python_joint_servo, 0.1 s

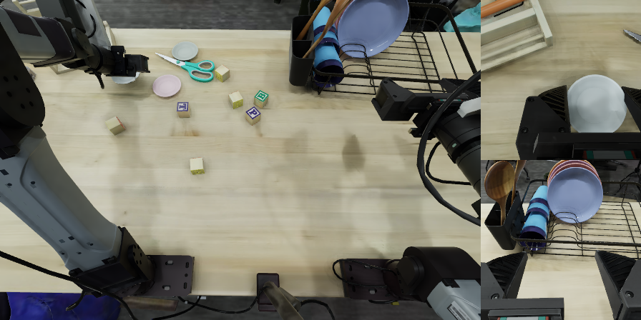R joints 1 35 22 -3 0 0, 309 -244 221, 97 1 -25, 1 -100 0, 92. L joints 19 119 78 -11 13 16, 515 377 41, 63 -3 -77, -3 -100 1, 74. Camera 20 56 526, 41 1 -91, 2 -100 0
right.servo_j([0.011, 0.603, 0.391, -0.046, -0.003, 0.004])
right.gripper.move(0.092)
left.servo_j([0.327, 2.085, 1.364, -0.198, 0.235, 0.273])
left.gripper.move(0.074)

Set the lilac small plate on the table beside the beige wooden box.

left.servo_j([0.326, 2.118, 1.342, -0.152, 0.232, 0.270])
left.gripper.move(0.071)
